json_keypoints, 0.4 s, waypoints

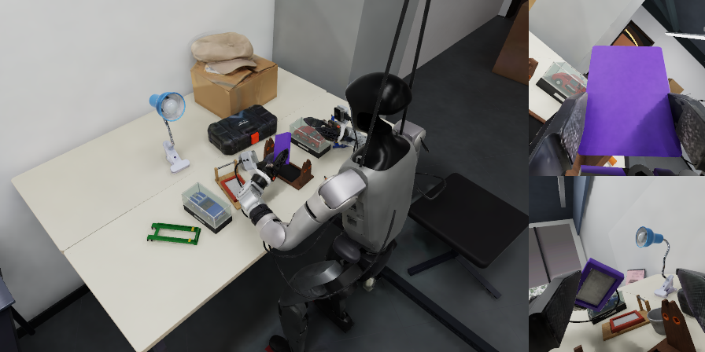R 298 -116 175, 46 75 48, 89 -38 -25, 82. L 294 43 154, 19 -94 27, -76 3 64, 66. Camera -321 718 961, 50 -50 -71, -70 -71 0
{"right": {"points": [242.9, -205.3, 117.6, 252.5, -96.1, 188.2, 343.3, -135.1, 162.3]}, "left": {"points": [270.9, 155.9, 121.3, 261.0, 44.0, 181.4, 326.5, 41.3, 126.2]}}

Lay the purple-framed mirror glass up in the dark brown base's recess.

{"right": {"points": [233.6, -141.0, 128.7, 265.3, -50.4, 217.0, 345.3, -82.6, 162.2]}, "left": {"points": [283.8, 127.5, 129.2, 302.9, 34.4, 205.6, 331.4, 24.3, 173.5]}}
